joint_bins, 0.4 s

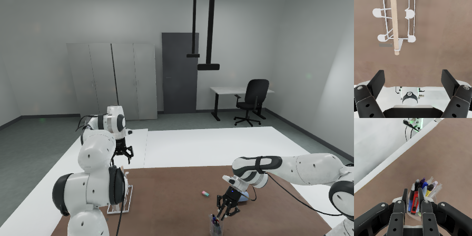R joints 20 -17 4 -145 48 114 -132, 285 -103 144, -39 56 -73, 77 63 8, 21. L joints -4 -2 3 -93 -2 84 0, 513 436 337, -15 -3 -99, 5 -100 3, 88. Camera -411 180 976, 93 -7 -36, -7 -100 0

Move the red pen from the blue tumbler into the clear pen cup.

127 128 128 128 128 128 128 61 128 128 128 128 128 128 128 254
